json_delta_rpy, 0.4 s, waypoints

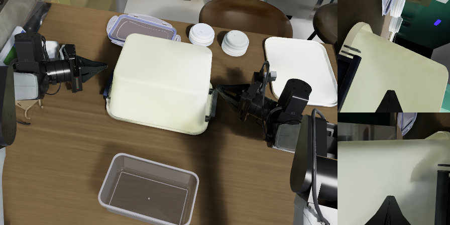R 552 -122 79, 42 90 -8, 4 -10 -99, 0. L 566 202 75, 50 -85 -15, 34 4 94, 0. Camera 2 -3 719, 57 1 -82, 14 -99 8

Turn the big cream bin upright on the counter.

{"right": {"position": {"x": 0.4, "y": 4.1, "z": -2.4}, "rotation": {"roll": 0.2, "pitch": 0.1, "yaw": -0.6}}, "left": {"position": {"x": -0.1, "y": -9.1, "z": -1.9}, "rotation": {"roll": 0.3, "pitch": 0.1, "yaw": -0.5}}}
